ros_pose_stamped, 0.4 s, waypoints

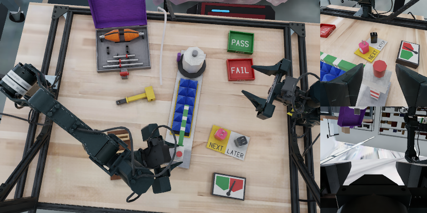R 56 -224 193, 32 95 3, -94 32 -8, 80. L -181 -19 158, 24 -83 -50, -96 -28 1, 44. Camera -258 27 964, 26 2 -97, 8 -100 0
right_pose: {position: {x: 0.0558, y: -0.2243, z: 0.1934}, orientation: {x: -0.426, y: 0.549, z: 0.396, w: 0.601}}
right_gripper: {position: 0.0798}
left_pose: {position: {x: -0.1813, y: -0.0188, z: 0.1580}, orientation: {x: 0.695, y: -0.517, z: 0.399, w: 0.301}}
left_gripper: {position: 0.0438}

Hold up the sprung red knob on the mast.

right_pose: {position: {x: 0.0555, y: -0.2243, z: 0.1932}, orientation: {x: -0.426, y: 0.549, z: 0.396, w: 0.600}}
left_pose: {position: {x: -0.1806, y: -0.0235, z: 0.1538}, orientation: {x: 0.695, y: -0.517, z: 0.399, w: 0.301}}
left_gripper: {position: 0.0356}
